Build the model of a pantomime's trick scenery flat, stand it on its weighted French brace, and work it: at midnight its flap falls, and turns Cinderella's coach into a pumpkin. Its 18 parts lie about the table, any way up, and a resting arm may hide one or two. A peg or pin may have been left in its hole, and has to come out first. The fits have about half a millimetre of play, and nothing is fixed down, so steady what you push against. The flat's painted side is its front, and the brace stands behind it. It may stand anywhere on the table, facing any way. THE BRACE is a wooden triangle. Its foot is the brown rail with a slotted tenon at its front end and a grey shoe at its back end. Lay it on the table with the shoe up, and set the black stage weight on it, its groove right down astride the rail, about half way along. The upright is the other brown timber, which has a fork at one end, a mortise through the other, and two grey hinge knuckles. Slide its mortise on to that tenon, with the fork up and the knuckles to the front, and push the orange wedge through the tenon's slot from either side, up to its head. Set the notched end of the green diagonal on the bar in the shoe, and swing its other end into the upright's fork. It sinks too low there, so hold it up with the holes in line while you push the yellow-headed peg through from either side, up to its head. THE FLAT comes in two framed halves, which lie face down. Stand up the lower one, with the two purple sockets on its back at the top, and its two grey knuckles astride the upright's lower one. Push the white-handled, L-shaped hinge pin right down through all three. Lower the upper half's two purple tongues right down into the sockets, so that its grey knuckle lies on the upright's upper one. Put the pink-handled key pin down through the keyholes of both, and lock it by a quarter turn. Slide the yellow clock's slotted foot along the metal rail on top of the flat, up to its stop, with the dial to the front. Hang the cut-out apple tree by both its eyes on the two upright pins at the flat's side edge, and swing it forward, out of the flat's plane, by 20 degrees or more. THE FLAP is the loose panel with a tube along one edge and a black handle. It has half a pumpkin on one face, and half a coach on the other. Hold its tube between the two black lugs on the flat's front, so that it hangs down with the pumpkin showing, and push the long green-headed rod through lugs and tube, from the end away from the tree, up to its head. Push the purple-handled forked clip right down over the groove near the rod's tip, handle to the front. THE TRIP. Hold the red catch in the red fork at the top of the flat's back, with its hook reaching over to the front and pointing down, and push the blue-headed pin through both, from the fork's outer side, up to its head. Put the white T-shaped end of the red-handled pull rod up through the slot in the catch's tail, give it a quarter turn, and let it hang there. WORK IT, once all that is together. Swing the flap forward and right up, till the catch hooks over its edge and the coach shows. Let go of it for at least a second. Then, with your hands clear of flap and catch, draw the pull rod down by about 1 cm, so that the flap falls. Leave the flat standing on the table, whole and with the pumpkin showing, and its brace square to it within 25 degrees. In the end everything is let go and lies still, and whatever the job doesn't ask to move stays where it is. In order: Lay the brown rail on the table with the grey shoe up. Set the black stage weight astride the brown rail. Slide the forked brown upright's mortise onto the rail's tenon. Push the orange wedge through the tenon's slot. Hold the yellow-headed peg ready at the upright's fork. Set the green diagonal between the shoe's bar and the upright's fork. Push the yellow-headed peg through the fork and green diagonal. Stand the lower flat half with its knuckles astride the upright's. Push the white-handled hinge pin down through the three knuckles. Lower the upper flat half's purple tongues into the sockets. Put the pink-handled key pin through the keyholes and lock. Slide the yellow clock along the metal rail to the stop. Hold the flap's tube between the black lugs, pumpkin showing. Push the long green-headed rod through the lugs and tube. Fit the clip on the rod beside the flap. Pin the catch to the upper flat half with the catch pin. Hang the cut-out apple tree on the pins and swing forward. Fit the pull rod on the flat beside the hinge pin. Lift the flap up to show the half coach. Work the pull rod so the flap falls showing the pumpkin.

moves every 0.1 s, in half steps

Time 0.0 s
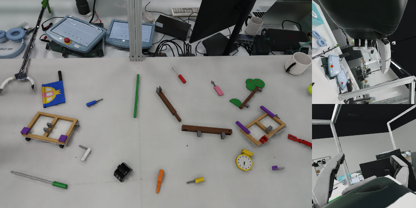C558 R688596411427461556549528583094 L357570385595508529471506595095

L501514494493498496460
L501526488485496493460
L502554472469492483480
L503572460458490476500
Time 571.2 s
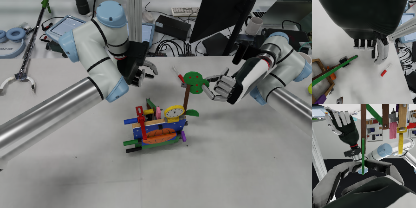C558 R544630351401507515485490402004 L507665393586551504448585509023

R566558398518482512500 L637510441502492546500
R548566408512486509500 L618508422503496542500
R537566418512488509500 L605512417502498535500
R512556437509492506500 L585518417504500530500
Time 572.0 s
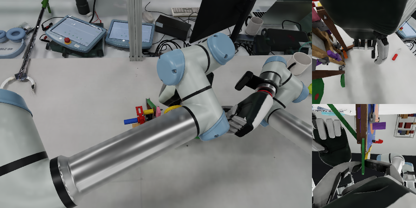C558 R550645331400500505495500400004 L539671368561579508421560510023

R480498499 L524510468503502507500
R490498500 L512506484
R492498498 L506504491
R495500497 L503502497
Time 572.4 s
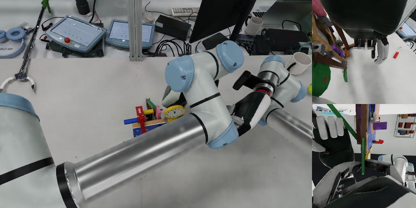C558 R548645331400499505495501400004 L541672365559580508420558511023

R495500497
R497500497
R496500499 L503500497
hold
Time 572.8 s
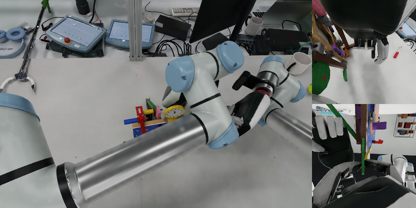C558 R548645331400499505495501400004 L541672365559580508420558512023

hold
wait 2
R498502500
R498504500
R498506502500498498500
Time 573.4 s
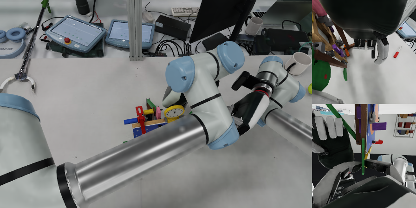C558 R548646331400499504496501400004 L541672365559580508420558512023

R500506502
R500504502
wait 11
R500500502
hold
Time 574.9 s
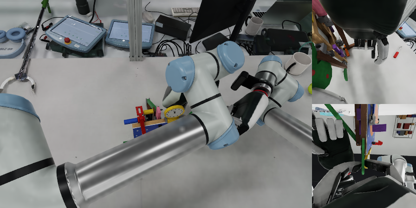C558 R548646331400500504496501400004 L541672365559580508420558512023

hold
hold
R500502500
R500506500
R500508500
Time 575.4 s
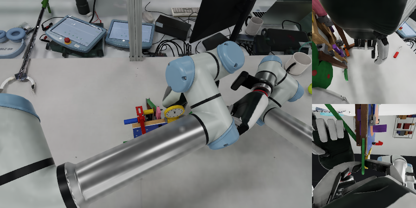C558 R548647332400500504496501400004 L541672365559580508420558512023

R498508500
R498508498
R498508498
R498508498
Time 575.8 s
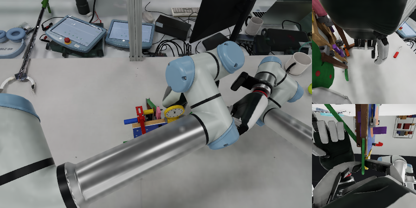C558 R548648332400500504496501400004 L541672365559580508420558512023

R497508497
R497508497
R498504498
hold
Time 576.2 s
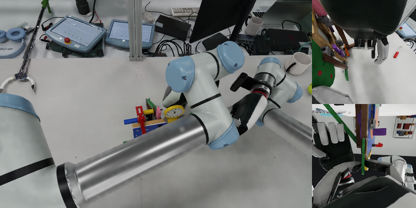C558 R548649332400500504496501400004 L541672365559580508420558512023

hold
hold
R498510500
R498518500
R498522500
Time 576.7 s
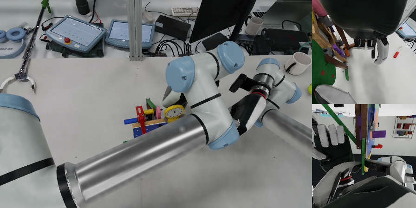C558 R548651332400500504496501400004 L541672365559580508420558512023

R498520498
R498512500
R498506500
hold
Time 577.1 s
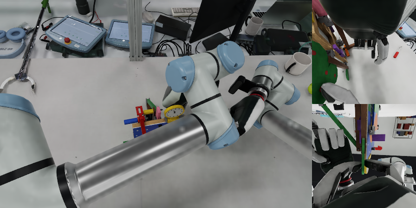C558 R547653331400500504496501400004 L541672365559580508420558512023

hold
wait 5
R500500500500502500500
hold
R500500498500504500500
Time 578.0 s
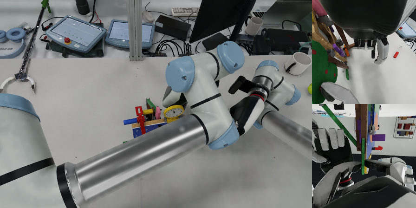C558 R547653331400500504496501400004 L541672365559580508420558512023

R500500498500506500500
R501500496500506500500
R501500496500506500500
R501500496500506500500
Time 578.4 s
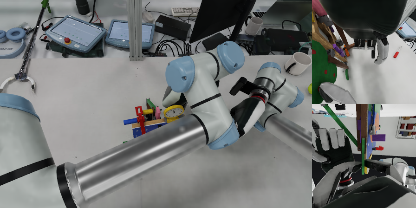C558 R547653331400500508492501400004 L541672365559580508420558512023

R501500496500508500500
R501500496500508500500
R501500496500508500500
R501500494500508500500
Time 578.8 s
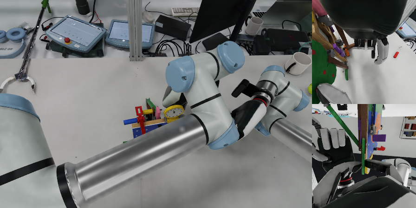C558 R547653330401500513487501401004 L541672365559580508420558512023

R499500494500510500500
R499500494500510500500
R499500496500510500500
R501500496500510500500
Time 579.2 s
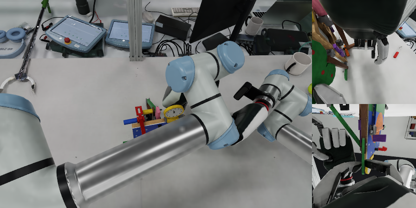C558 R547653329402500518482501402004 L541672365559580508420558512023

R501500494500510500500
R501500494500510498500
R499500494500510498500
R499500494500510500500
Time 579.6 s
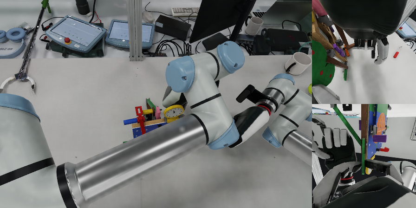C558 R547653328403500524476501403004 L541672365559580508420558512023

R499500494500510500500
R499500494500512500500
R497500493500512500500
R499500494500512500500
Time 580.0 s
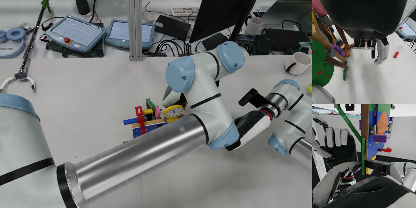C558 R546653328405500530470501405004 L541672365559580508420558512023

R499500494500512500500
R499500494500512498500
R499500494500512500500
R499500494500510500500
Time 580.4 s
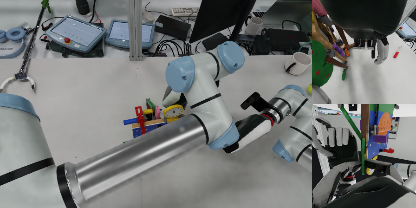C558 R546653327407500538462501407004 L541672365559580508420558512023

R499500494500512500500
R497500493500512500500
R497500493500512500500
R499500494500510500500
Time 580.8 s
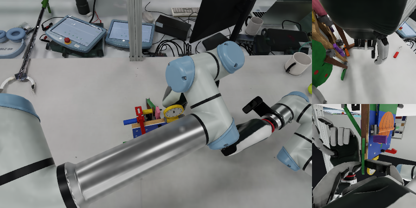C558 R545653326410499544456501410004 L541672365559580508420558512023

R499500494500508498500
R501500496500508498500
R501500496500508500500
hold
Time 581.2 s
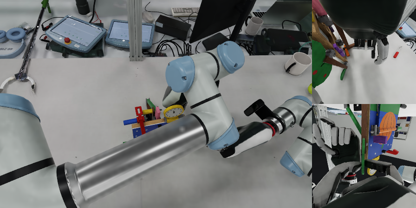C558 R545653325412499548452502412004 L541672365559580508420558512023

hold
R500500498498500498514
R500500498498500498509
R502500500
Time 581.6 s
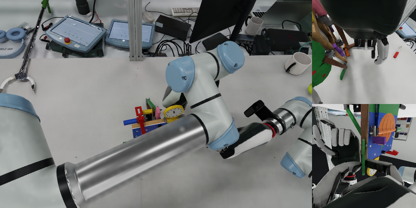C558 R545653325413501548452501413006 L541672365559580508420558512023

R502496502
R502496502
R504498499500500500514
R511498498500500500514
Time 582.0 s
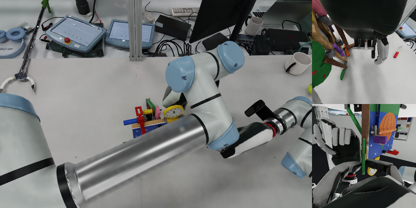C558 R546653325413500549451502413011 L541672365559580508420558512023

R509498498500500500509
R504498499500500500505
hold
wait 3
R512500494 L493486511498500498500
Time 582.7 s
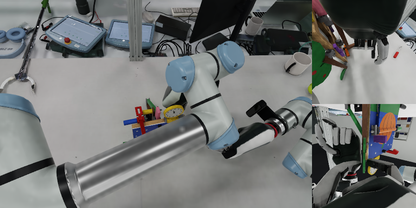C558 R547653324413501549451502413014 L541671365559580508420559512023

R523500487 L488472524499498496500
R540500478 L474442551500498490500
R547498476 L462426569501498486500
R545484500494502499483 L454420584503500470500
